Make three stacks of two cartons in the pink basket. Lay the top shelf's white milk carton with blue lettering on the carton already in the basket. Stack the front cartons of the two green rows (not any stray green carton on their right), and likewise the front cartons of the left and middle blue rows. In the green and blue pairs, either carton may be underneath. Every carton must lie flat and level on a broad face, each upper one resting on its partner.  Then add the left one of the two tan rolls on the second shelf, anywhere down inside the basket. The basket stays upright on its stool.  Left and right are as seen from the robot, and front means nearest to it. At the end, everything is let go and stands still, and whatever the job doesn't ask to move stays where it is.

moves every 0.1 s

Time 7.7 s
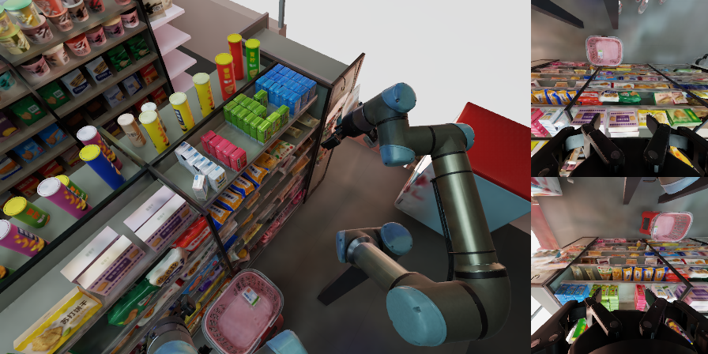C558 R553687406464588532437502423087 L438687265462587530439500421088

R492508510503500504500
R485516521506499507500
R474528535510499512494
R469533542512498514494
R465538547514498516490
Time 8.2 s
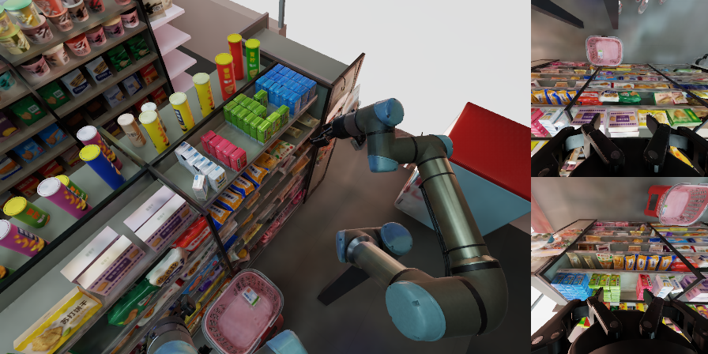C558 R543697419451576542438503422081 L438687265462587530439500421088

R465538548514498517495
R464539548514499517491
R464539548514498517495
R464539547514498516491
R465539547514498516500
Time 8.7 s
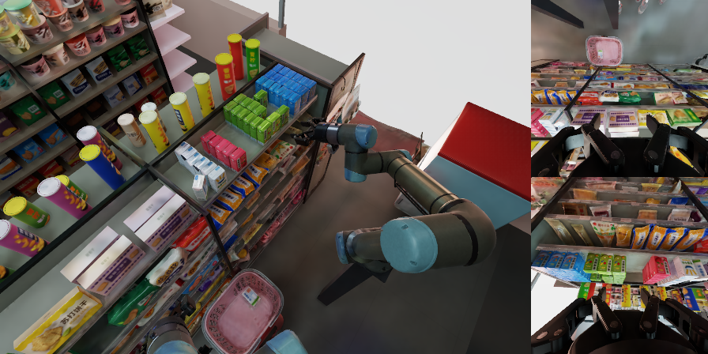C558 R527714441433549556439506421070 L438687265462587530439500421088

R465539546513498516492
R465538546513498516500
R471532539511498514494
R475527533509499512500
R487515518505499506500
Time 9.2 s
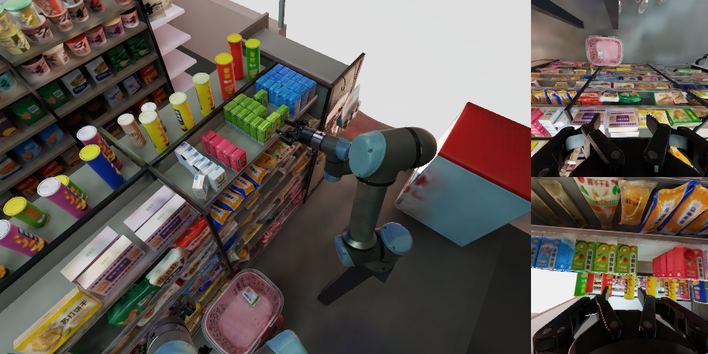C558 R513728459423522560440506421061 L438687265462587530439500421088

R494507508502500502500
hold
hold
hold
hold
R491501506
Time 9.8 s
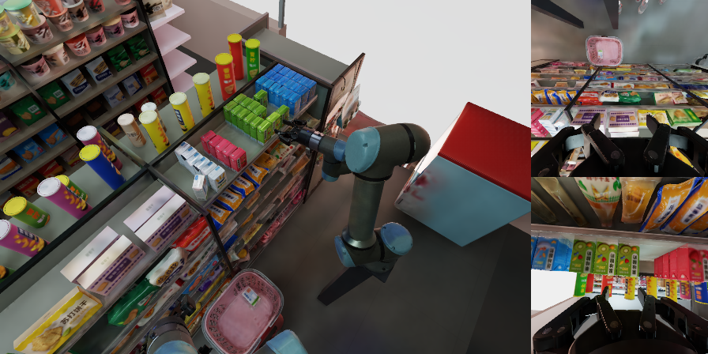C558 R513729460423521561439507421061 L438687265462587530439500421088

R481503513
R472506521
R469508524
R471509522
R473510520
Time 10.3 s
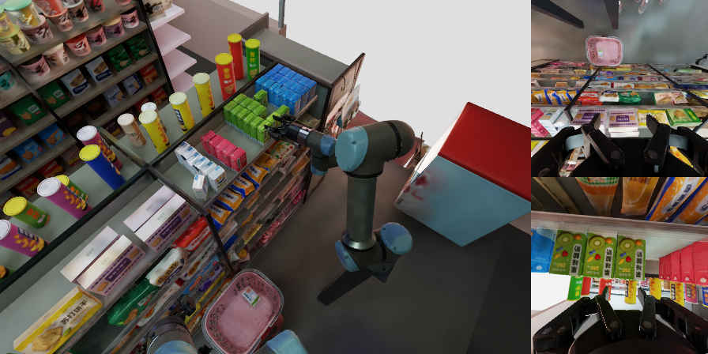C558 R501731469423521561439507421061 L438687265462587530439500421088

R485512512
R493514506
R500510501
R500506501
R500503501
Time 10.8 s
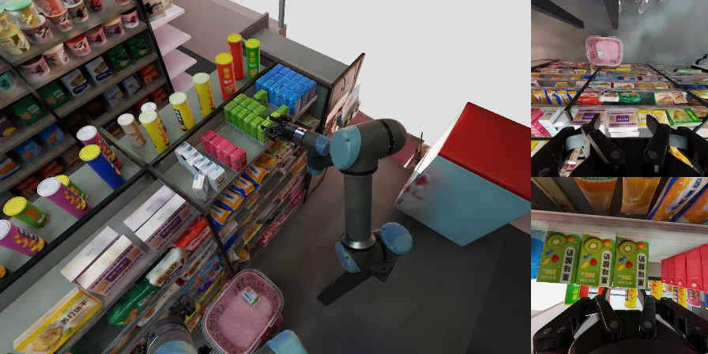C558 R498735471423521561439507421061 L438687265462587530439500421088

R500502501
R500502501
R500502500
R500502500
R500502501
R498503498
R497503496
R494503491
R492503490
R490502487497500502500
R490501487494501504500
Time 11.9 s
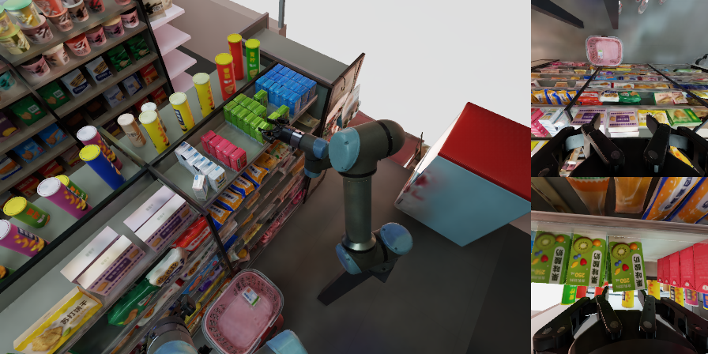C558 R494735467423521560439505421061 L438687265462587530439500421088

R494500491493502505500
R497500495494502504500
R499500499497501503511
R499501499499500501511
R500502500500500500510
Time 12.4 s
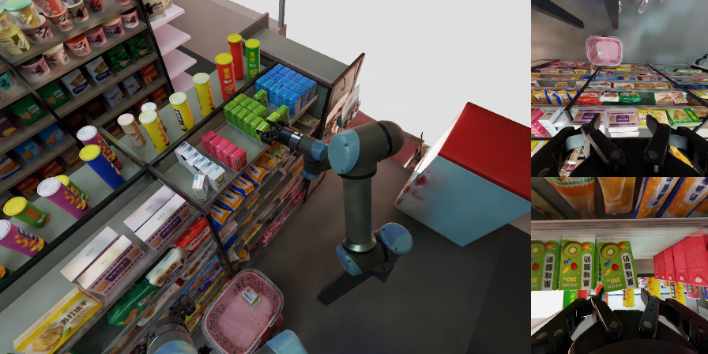C558 R493735465423521560438497422072 L438687265462587530439500421088

R500504500
R500505500501500499500
R500507500
R500505500
R500504500
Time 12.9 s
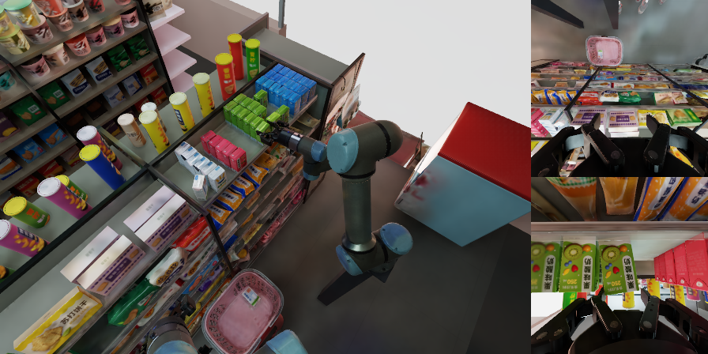C558 R493736465423521561438499422072 L438687265462587530439500421088

R500502500
hold
hold
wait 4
R500505500502499501500
R500509500504499503500
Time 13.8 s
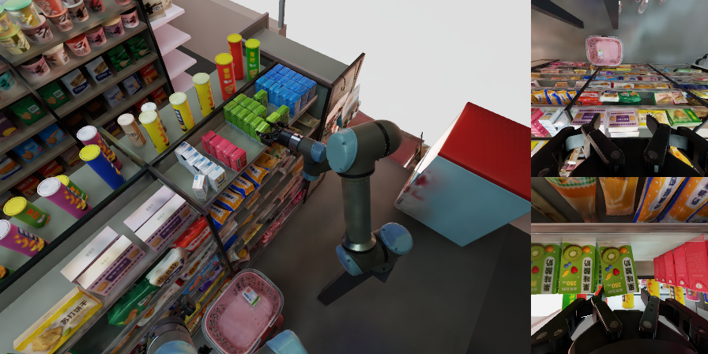C558 R493738465423519560438499421072 L438687265462587530439500421088

R501515500505500505500
R501518500506500507500
R501520499506500508500
R501520499506500508500
R501514500504500506500
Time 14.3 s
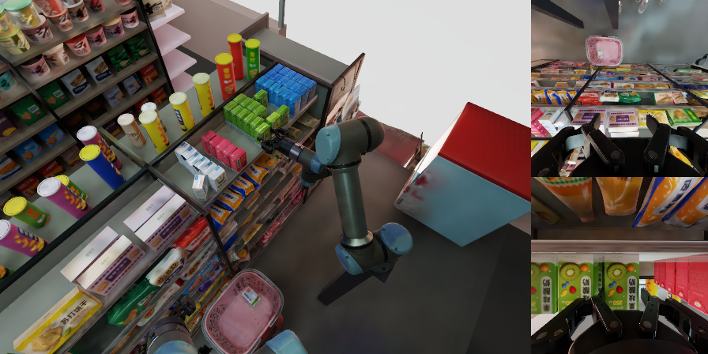C558 R494746464421505561438500421072 L438687265462587530439500421088

R501510501503500504500
R500503501502500502472
R500501500501500501472
R500498501500501501474
R500498501500500501482
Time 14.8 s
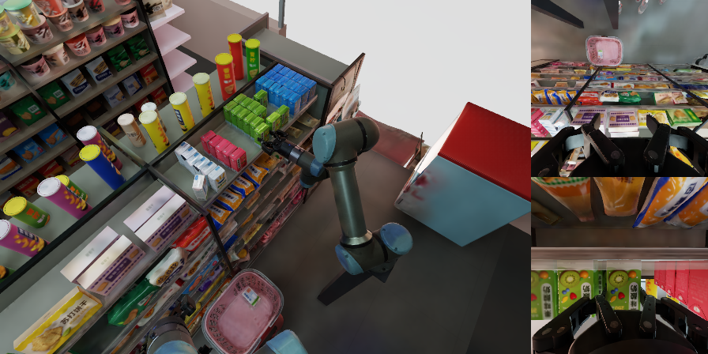C558 R494748464421502562438500421062 L438687265462587530439500421088

R500498501500500500482
R500498500500500500483
R501486500
R502473499
R507464489499500498490
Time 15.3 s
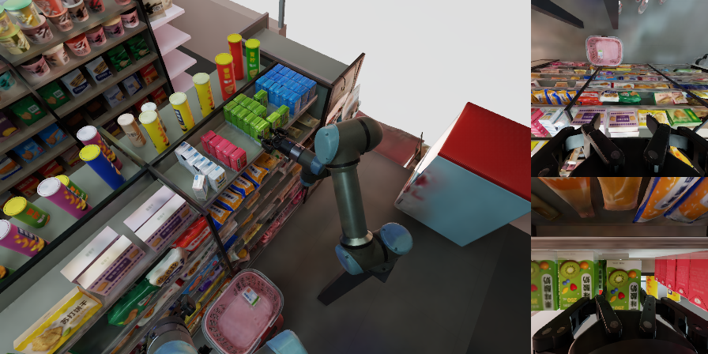C558 R494742464421502562438499421062 L438687265462587530439500421088

R513464480498500496490
R525479459494500492490
R533495446492500490490
R533513434490500487490
R527518434490499487490
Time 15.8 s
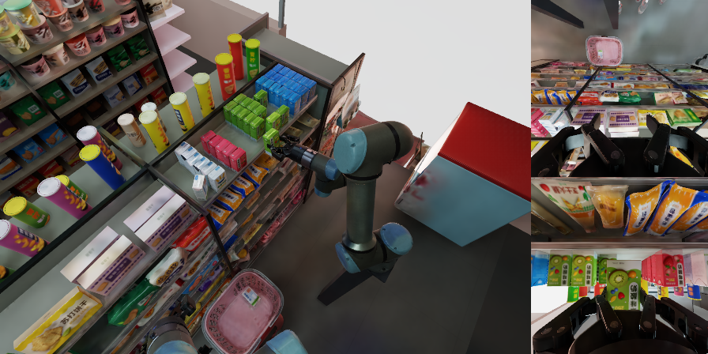C558 R506738442423521561438500422062 L438687265462587530439500421088

R514530435489500486490
R504537437488500486490
R490546441489500485490
R484548445489499486490
R479552448490499486490
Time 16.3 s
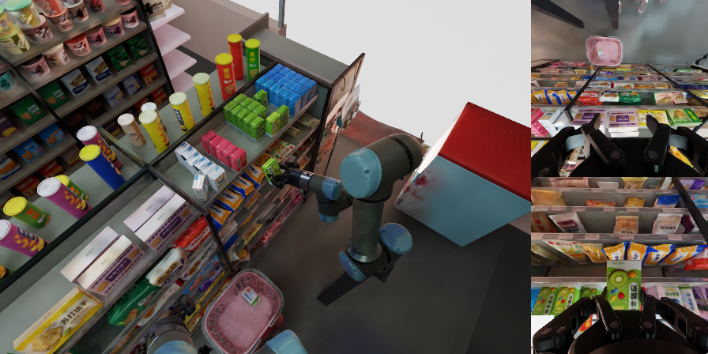C558 R505757415431548554438500421062 L438687265462587530439500421088

R479553449489500487490
R478553449489500487490
R478552449489500487490
R478553449490500487490
R479553449491500488490
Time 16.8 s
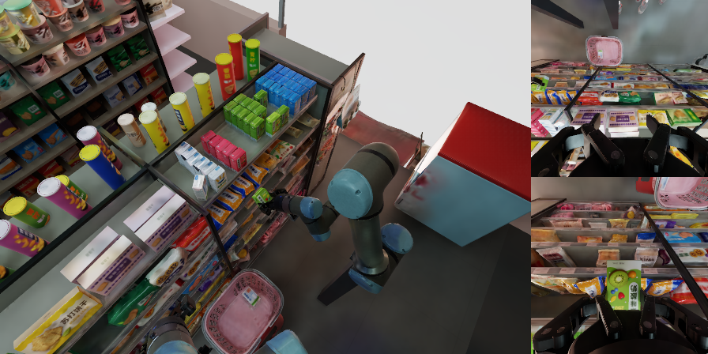C558 R495781392443569544438500421062 L438687265462587530439500421088

R479553449492500490490
R480552448492500491490
R480552448493500491490
R481551448494501492490
R481552448495501493490
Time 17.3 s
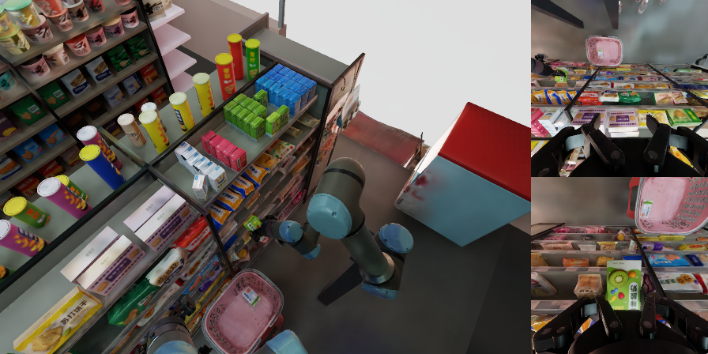C558 R486805368454581536438500422062 L438687265462587530439500421088

R481552447495501494490
R481552447496500495490
R482552447496500496490
R483552447497501497490
R483551447497501497490
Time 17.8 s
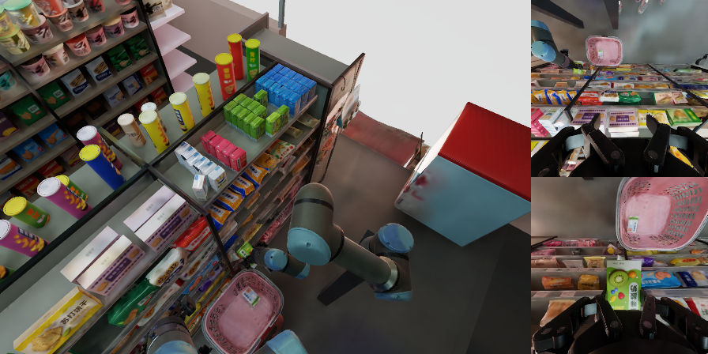C558 R477829344460586531437499422062 L438687265462587530439500421088

R483551447498501497490
R483551447498500497490
R483552447498501497490
R483552447497501497490
R483552447497501497490
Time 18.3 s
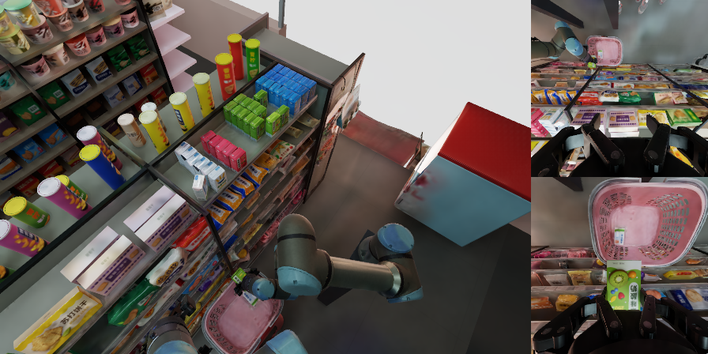C558 R469852319464589529436499423062 L438687265462587530439500421088

R483551447498501497490
R483551447498501497490
R483551448498501497490
R484551448497500497490
R484551448497500497490
